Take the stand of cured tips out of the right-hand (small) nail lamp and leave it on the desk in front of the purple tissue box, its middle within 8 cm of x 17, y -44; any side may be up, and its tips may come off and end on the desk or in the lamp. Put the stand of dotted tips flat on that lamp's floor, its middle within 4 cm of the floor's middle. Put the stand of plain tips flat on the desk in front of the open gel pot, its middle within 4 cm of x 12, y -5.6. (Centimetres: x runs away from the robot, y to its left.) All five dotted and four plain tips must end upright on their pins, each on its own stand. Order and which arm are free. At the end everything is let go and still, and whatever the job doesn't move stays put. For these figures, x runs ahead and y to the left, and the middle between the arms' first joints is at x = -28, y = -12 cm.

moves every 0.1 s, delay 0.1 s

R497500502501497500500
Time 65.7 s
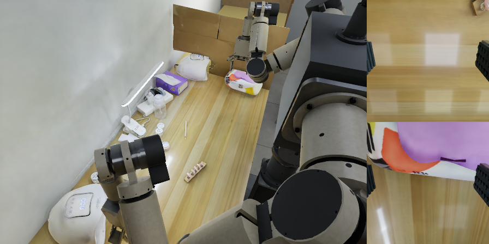C546 R577672507500600499593500462076e583636462 L470669311500600503537498593076e498632272

R494500504502494500500
R490499508504488499500
R486499511506484498500
R484499512506483499500
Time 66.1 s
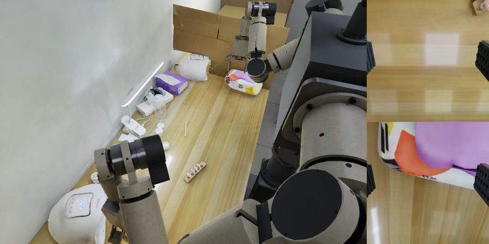C546 R573672510501600505598500478076e583637462 L470669311500600503537498593076e498632272

R484500512507482499500
R484500512508482499500
R484500511508483500500
R484500511509483501500
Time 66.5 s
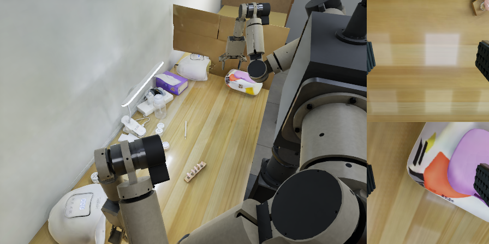C546 R565672515498599517600501506076e585638461 L470669311500600503537498593076e498632272

R484501511510482501500
R483502511512482502500e517518501
R482502511513482504500e523524503
R484502511515484505500
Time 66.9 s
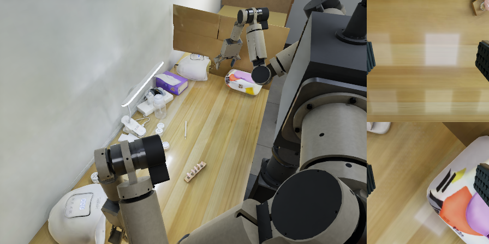C546 R557672520487594533594501534076e593645459 L470669311500600503537498593076e498632272

R484503509516485506500
R485504506516487507500e543527495
R486504505517488509500e552529499
R488504504518490510500
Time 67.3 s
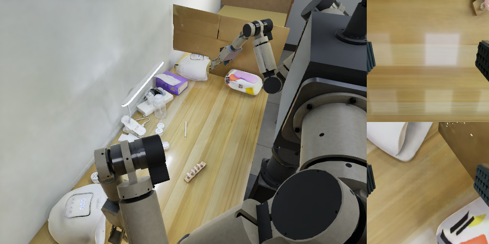C546 R550673524470582549586501551076e607654456 L470669311500600503537498593076e498632272

R488505502517492511500
R489506500517493512500
R490505499518495512500
R491505497517496512490
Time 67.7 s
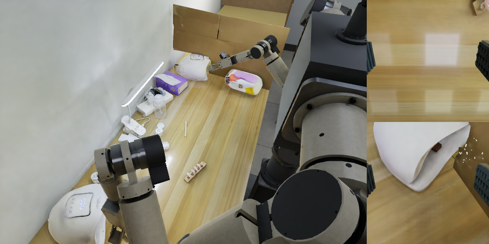C546 R543673525448554566579501561076e635661453 L470669311500600503537498593076e498632272

R492505495515497512490
R493504496512498509493
R494504496510498507500
R496502498507499506500
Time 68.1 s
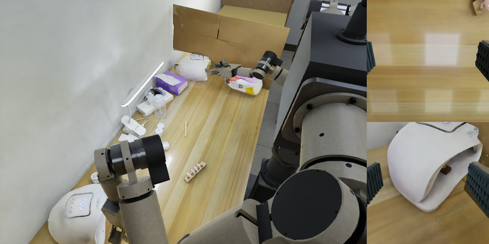C546 R540674524440533573577501564067e649661451 L470669311500600503537498593076e498632272

R497502498504499504500
R499501499
hold
hold
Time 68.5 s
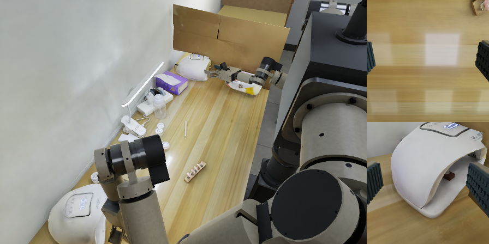C546 R539675524437526574576501565067e652661450 L470669311500600503537498593076e498632272

hold
R503505504499501498484
R507511509497502497484
R510516517494503496474
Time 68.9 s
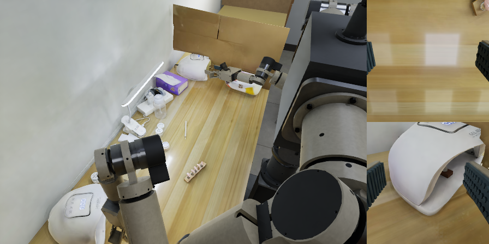C546 R541677525439529574577500564053e651661452 L470669311500600503537498593076e498632272

R511521523493503494483
R505521526494502495475
R500520528495502496483
R492517523497501497477
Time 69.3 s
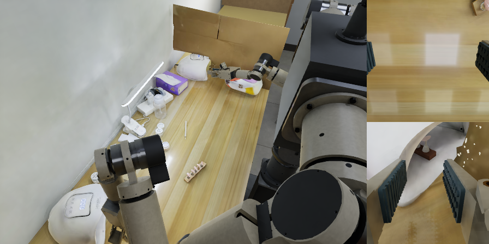C546 R543687536445541572580500561022e649663459 L470669311500600503537498593076e498632272

R485515518499500499486
R486510511500501500485
R489505505500501501493
R490503498
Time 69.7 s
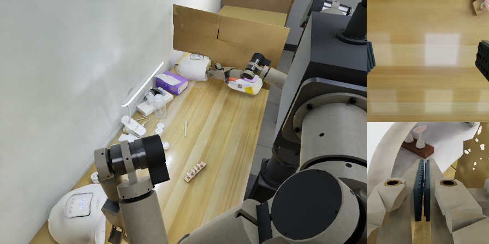C546 R538692541445542572580501560000e643664463 L470669311500600503537498593076e498632272

R492501494
R493500492
R494500492
R494500492
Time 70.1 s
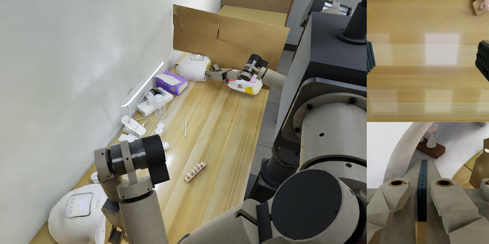C546 R535692539445542572580501560000e640664462 L470669311500600503537498593076e498632272

R495500493
R497500496
hold
hold
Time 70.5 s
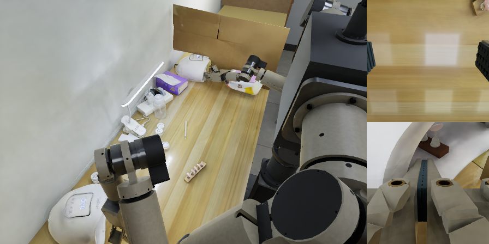C546 R533692537445542572580501560000e639664461 L470669311500600503537498593076e498632272

hold
R503498506501499500500
R505497512503498500500
R505497518505496498500
R504497521507493497500
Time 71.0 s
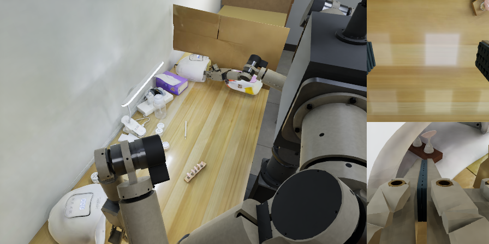C546 R534692540444540572578499562000e641664464 L470669311500600503537498593076e498632272

R499497521508493499500
R495499519507494500500
R494500513504496500500
R495500509502498501500
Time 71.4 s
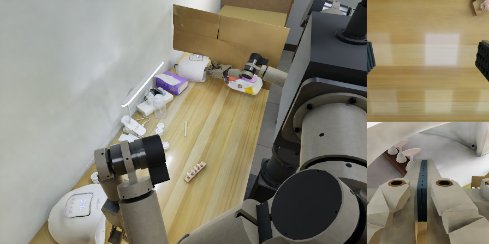C546 R533691548437534570572491569000e646665474 L470669311500600503537498593076e498632272

R495500506502499501500
R495501505502499501500
R497500503
hold
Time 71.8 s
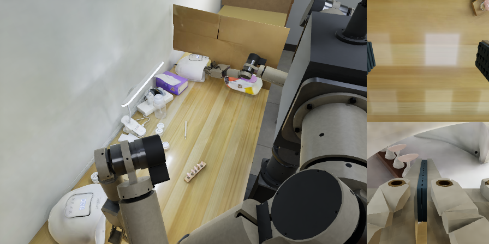C546 R531691550435531570571490570000e645665476 L470669311500600503537498593076e498632272

hold
hold
R500501500500499500500
R499502500500497500500
hold
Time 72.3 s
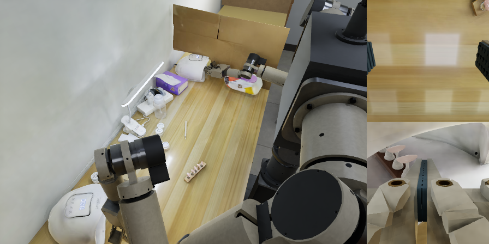C546 R531691551434530568569490572000e646665478 L470669311500600503537498593076e498632272

R499501500501498500500
R498500499501497500500
R499501500
hold
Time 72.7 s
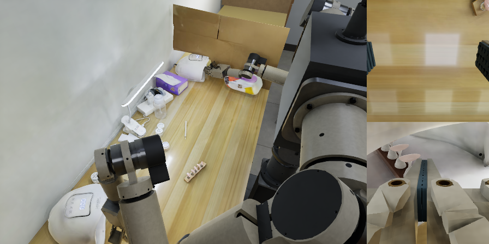C546 R530691551432530567567490573000e647664480 L470669311500600503537498593076e498632272

R500502500
hold
R500502500
R500502500
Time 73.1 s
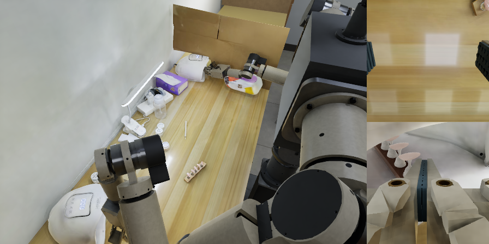C546 R530692551432530567567489573000e647664480 L470669311500600503537498593076e498632272

R500500500
hold
R500500500
hold
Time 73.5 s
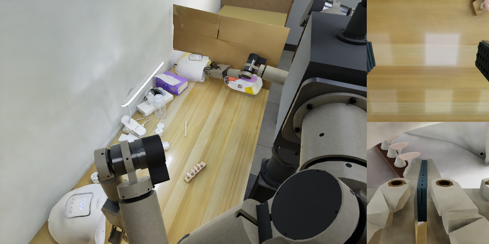C546 R530692551432530567567490573000e646665478 L470669311500600503537498593076e498632272

hold
R500501500
R504501499500505500500
R509500498499511499500
R509501495498513499500
R508500494499513500500
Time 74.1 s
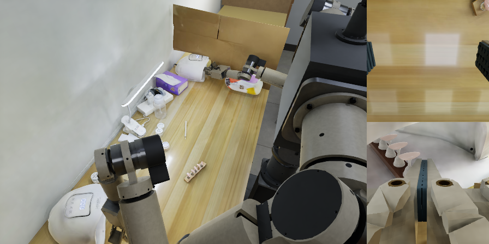C546 R533692550441531575576489564000e641664469 L470669311500600503537498593076e498632272

R508500492499514500500
R507501490498514500500
R504501488498512500500
R501500487499511500500
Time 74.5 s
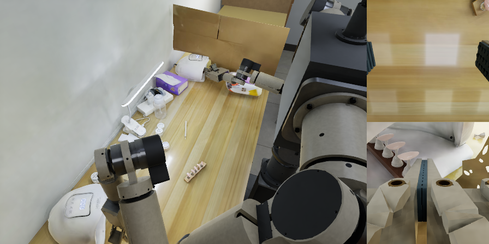C546 R536692547456532584587489549000e631662456 L470669311500600503537498593076e498632272

R500500488499508500500
R499500488499506500500
R499500494499503500500
R498500498
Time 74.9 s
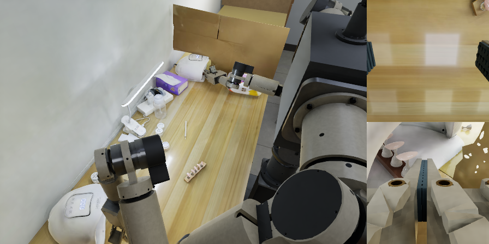C546 R537692542466533588592490539000e624660451 L470669311500600503537498593076e498632272

R501497499
R502493497
R500495498496494501514
R499499500492487501508e528507508
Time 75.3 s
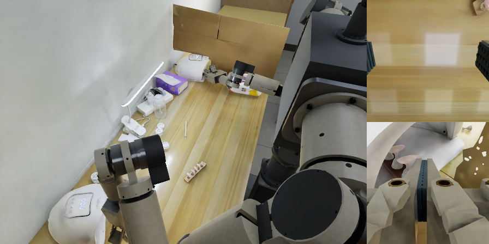C546 R536690541462536585590491544001e628660452 L470669311500600503537498593076e498632272

R502501502493484501517e537511522
R500500501495481502511
R500501502496482502521
R499502503497484502515
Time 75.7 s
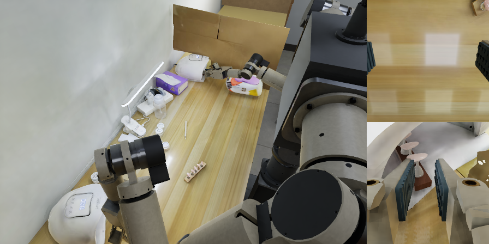C546 R535691541442542570577498564020e640663460 L470669311500600503537498593076e498632272

R501501504500492500509
R502500503
hold
hold
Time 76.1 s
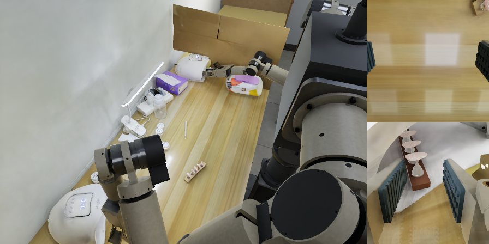C546 R535691541435543563570500572031e648664471 L470669311500600503537498593076e498632272

R498502500
R496504501
R495504502500499501500
R494504502
R495503502
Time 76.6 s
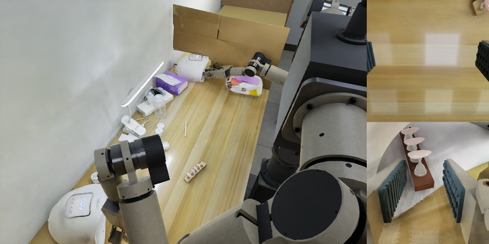C546 R534693542434542563569500572031e648664472 L470669311500600503537498593076e498632272

R496502501
hold
hold
hold
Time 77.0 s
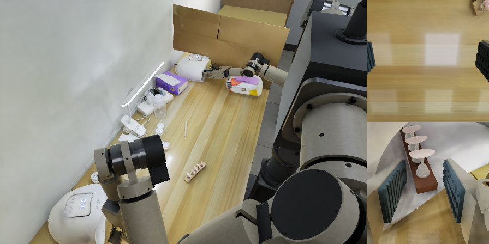C546 R533694542434542563569500572031e646665472 L470669311500600503537498593076e498632272

hold
R500499500500500500478
R500500500500500500478
R500500500500500500485
R500500500500500500489
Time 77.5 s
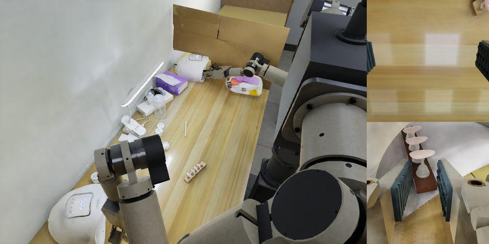C546 R532694542434542563569500572021e646665472 L470669311500600503537498593076e498632272

R500500500500500500489
R500500500500500500489
R504498499499502499490
R508496498499503499490
R511493497499505499490
R514492496498507498490
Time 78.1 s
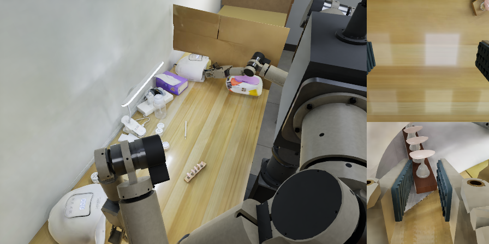C546 R536692541438544565572500569020e645664467 L470669311500600503537498593076e498632272

R519490491497509498490
R523490488496511497490
R521491484495509497490
R517492481495507497490
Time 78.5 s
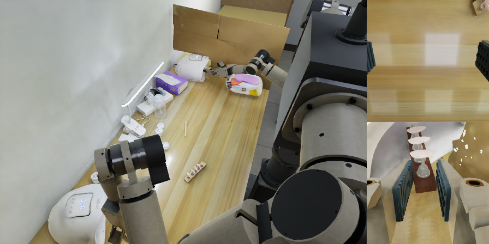C546 R545688536450550570581500558019e642662456 L470669311500600503537498593076e498632272

R515494480495506497490
R511494480495505497490
R509494483497503498490
R508494485498502500490
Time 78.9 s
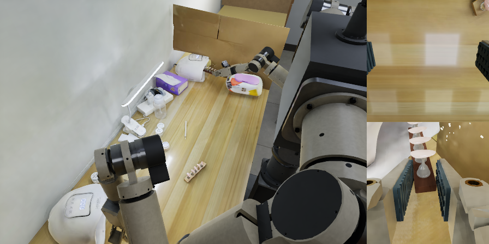C546 R550686529457557570586500552019e640660447 L470669311500600503537498593076e498632272

R508496487
R507496489500501500490e508500499
R507495484e511500498
R507492478
